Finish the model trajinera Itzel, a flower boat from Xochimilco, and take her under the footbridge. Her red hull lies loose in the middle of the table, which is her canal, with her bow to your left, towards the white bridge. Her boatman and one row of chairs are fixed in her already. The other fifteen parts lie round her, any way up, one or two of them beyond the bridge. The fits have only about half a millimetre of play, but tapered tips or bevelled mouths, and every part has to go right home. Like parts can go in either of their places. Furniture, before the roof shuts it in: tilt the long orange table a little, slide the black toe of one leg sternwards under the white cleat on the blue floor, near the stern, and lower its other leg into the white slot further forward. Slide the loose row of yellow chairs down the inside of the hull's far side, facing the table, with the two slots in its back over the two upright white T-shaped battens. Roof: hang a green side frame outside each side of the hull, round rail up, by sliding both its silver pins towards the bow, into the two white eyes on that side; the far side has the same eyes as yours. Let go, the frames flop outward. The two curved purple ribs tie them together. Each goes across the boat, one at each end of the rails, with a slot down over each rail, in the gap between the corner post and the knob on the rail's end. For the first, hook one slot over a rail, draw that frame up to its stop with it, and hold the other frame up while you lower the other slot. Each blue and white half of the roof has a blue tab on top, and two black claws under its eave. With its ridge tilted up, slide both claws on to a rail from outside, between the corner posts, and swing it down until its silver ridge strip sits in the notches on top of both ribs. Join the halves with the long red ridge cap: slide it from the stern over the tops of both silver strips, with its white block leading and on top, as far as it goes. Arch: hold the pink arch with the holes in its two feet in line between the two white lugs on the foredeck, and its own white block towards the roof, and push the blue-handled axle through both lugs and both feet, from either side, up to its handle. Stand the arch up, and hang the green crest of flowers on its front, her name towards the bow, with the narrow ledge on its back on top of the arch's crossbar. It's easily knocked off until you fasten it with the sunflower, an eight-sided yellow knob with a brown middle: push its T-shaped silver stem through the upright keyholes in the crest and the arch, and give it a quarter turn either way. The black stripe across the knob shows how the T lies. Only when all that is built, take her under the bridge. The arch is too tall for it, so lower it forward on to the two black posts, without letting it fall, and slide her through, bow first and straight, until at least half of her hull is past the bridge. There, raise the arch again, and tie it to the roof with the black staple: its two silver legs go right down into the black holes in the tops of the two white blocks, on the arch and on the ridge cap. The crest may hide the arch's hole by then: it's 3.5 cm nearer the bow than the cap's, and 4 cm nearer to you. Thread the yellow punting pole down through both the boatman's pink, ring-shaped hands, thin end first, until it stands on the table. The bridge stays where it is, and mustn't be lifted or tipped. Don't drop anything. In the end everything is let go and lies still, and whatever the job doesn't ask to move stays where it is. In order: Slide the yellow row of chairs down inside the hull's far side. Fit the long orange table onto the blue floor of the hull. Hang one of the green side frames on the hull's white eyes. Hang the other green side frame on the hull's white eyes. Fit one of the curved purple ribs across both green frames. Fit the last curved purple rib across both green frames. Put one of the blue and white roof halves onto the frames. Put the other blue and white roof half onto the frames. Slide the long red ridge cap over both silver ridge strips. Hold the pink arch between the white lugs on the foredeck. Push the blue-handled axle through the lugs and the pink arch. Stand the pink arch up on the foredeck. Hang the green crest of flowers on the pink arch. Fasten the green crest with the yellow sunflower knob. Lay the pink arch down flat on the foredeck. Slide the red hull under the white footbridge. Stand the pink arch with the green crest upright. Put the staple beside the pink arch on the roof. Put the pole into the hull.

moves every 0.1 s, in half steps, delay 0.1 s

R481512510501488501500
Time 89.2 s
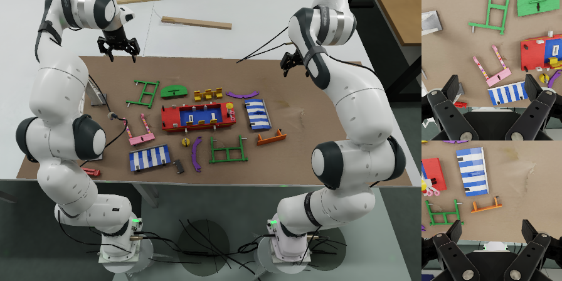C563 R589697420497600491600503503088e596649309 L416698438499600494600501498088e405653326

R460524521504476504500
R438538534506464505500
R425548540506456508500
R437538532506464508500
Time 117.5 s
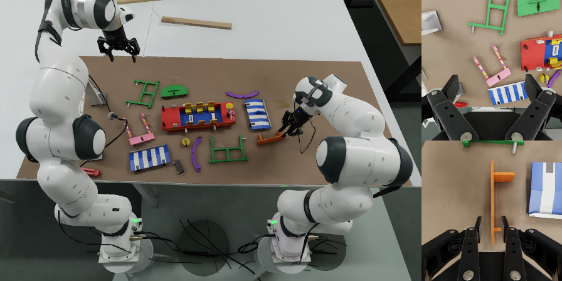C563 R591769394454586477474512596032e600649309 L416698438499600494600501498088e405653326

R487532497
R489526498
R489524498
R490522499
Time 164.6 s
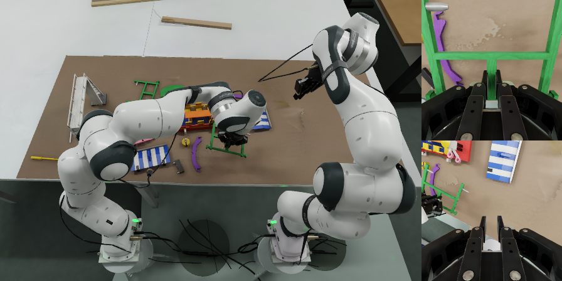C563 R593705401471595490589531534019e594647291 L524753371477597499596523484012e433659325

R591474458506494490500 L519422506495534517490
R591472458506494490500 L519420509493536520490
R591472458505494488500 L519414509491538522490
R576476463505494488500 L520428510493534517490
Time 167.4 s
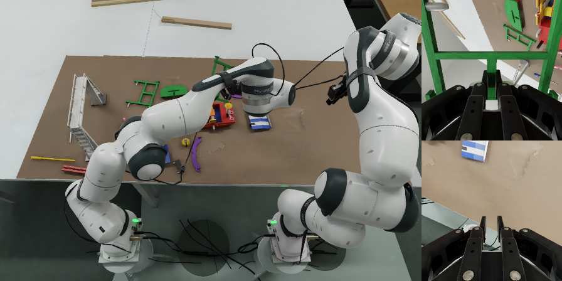C563 R619697390480598493591521537019e594648284 L510706425433546558473558423012e452674331

L469504566493540532490
L469508571494544534490
L466514577494550537490
L462522579492552539490
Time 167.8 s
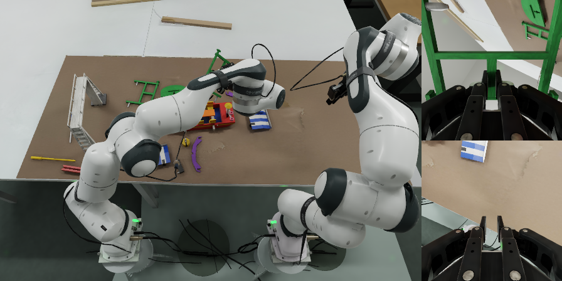C563 R619697391480598494591520537019e594648284 L507707436438538569453553429012e446670332

L463532569493552542490
L465538560491552543490
L472548547491552543490
L475558537491552543490
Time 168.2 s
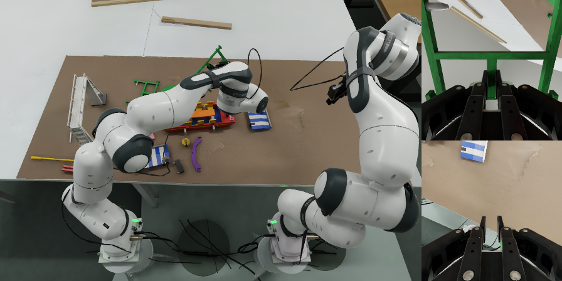C563 R619697391480598494591520537019e594648284 L503713449448529581431542441012e440666333

L480572520493550542490
L483584507491550540490
L487566494491538532490
L488568487492536530490
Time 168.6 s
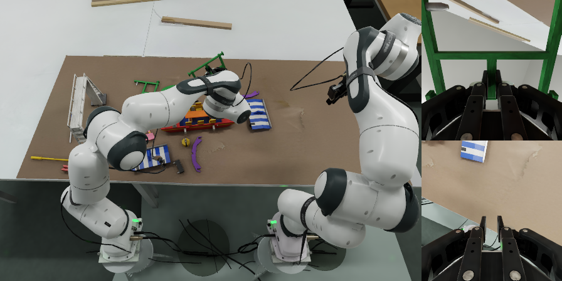C563 R619697391480598494591520537019e594648284 L502724455462522590414527457012e435664333

L493570483492536530490
L493566483493534529490
L493578481492534527490
L493582481493532526490
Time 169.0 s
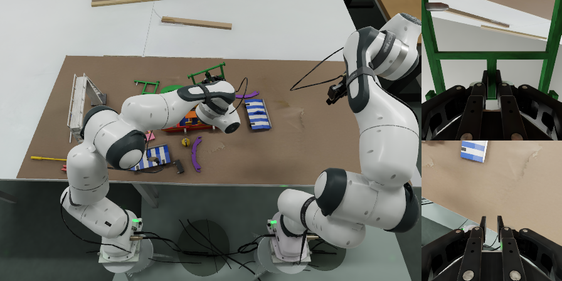C563 R619697391480598494591520537019e594648284 L502734455473519594406515470012e434664333

L493578481493530523490
L494574476494522516490
L497566476494516510490
L500558476493512507490
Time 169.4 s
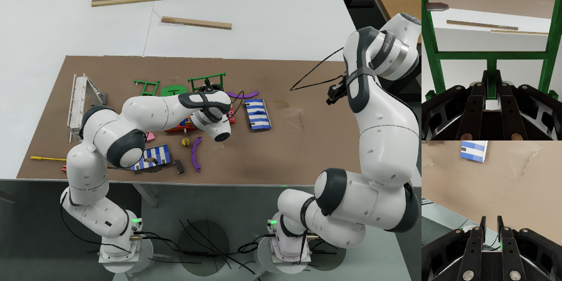C563 R619697391480598494591520537019e594648284 L501744453482517597402504481012e433664334

L502550480493512505490
L502544483495510503490
L502538483495508503490
L500534484495508503490
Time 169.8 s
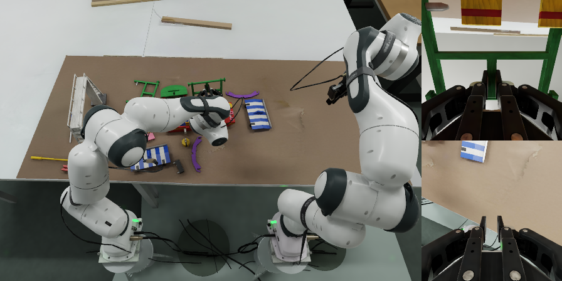C563 R619697391480598494591520537019e594648284 L501750452485518597401502484012e434665335

L500532484496508504490
L502532486496508504490
L500532484496506504490
L501526487496506502490
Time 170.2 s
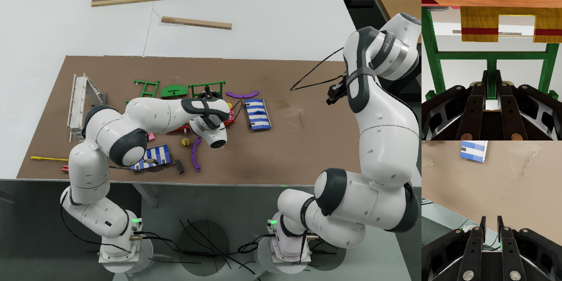C563 R619697391480598494591520537019e594648284 L501753451486518597401501486012e434665336

L501520487496504502490
L499514489497504503490
L499512489497504503490
L498512490
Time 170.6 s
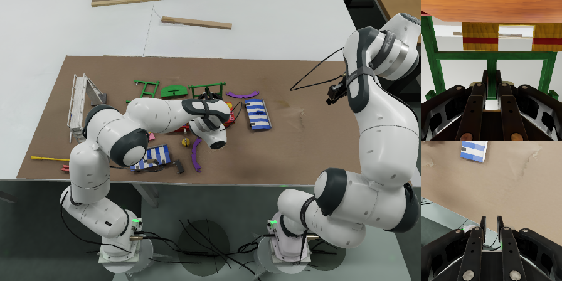C563 R619697391480598494591520537019e594648284 L501755450487519597401501486012e435666336

L498512490
L499510492
L500506494
hold
hold
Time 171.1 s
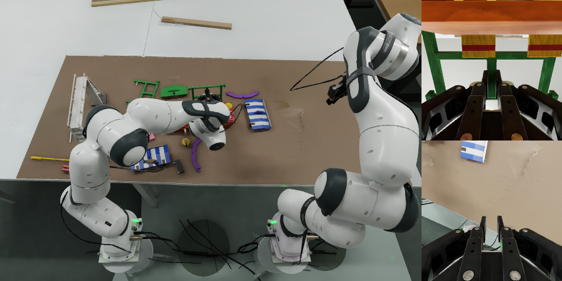C563 R619697391480598494591520537019e594648284 L501756449488519597401500487012e435666336

hold
hold
L500496500
L500494500
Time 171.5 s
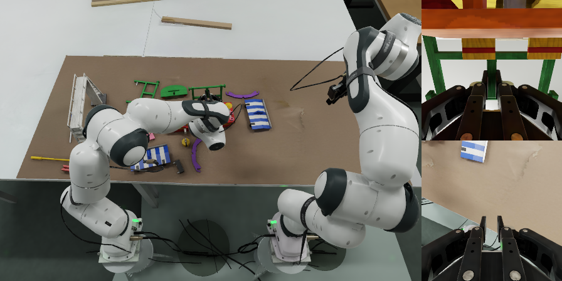C563 R619697391480598494591520537019e594648284 L501757449488520597401499488012e435665336

L500494500
L499496499
hold
hold
hold
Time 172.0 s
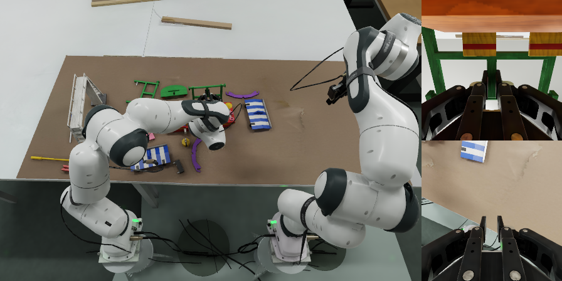C563 R619697391480598494591520537019e594648284 L501756449488519597401500488012e434665336

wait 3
L494500495
L490500494
L488500492
L487500494
L486498495
L483500495
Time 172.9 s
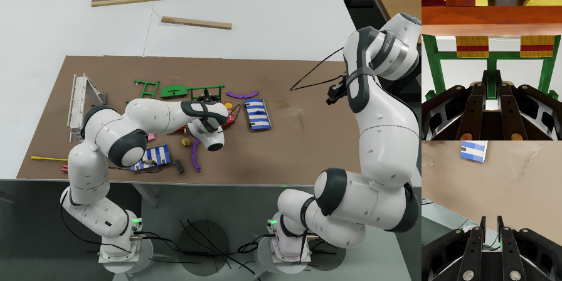C563 R619697391480598494591520537019e594648284 L500757448488520597401499488012e434664335

L481500497
L486500498
L493500499
hold
